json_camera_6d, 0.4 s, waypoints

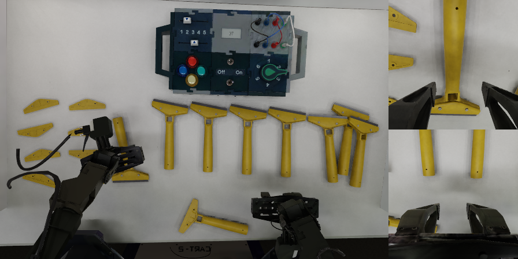R 211 174 777, 0 -7 100, 100 2 0, 44. L -199 69 823, 3 -11 99, 98 -19 -5, 55. Camera 875, -1 8 -100
{"right": {"position": [0.211, 0.174, 0.777], "rotation": [0.016, -0.997, -0.071, 1.000, 0.017, -0.003], "gripper": 0.044}, "left": {"position": [-0.199, 0.069, 0.823], "rotation": [-0.196, -0.975, -0.106, 0.980, -0.192, -0.047], "gripper": 0.055}}

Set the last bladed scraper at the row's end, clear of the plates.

{"right": {"position": [0.211, 0.174, 0.777], "rotation": [0.017, -0.997, -0.075, 1.000, 0.017, -0.004], "gripper": 0.044}, "left": {"position": [-0.201, 0.076, 0.833], "rotation": [-0.198, -0.977, -0.081, 0.980, -0.196, -0.033], "gripper": 0.056}}
